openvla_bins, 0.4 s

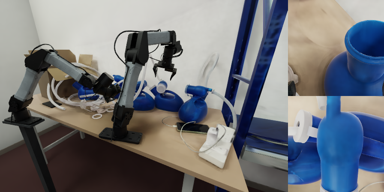R 128 -128 789, -8 76 65, 95 25 -17, 98. L -183 -7 832, 43 18 88, 77 -58 -25, 85. Camera 369, 0 -94 -33

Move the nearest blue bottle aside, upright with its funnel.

128 128 128 128 128 128 255 129 130 127 128 129 128 223
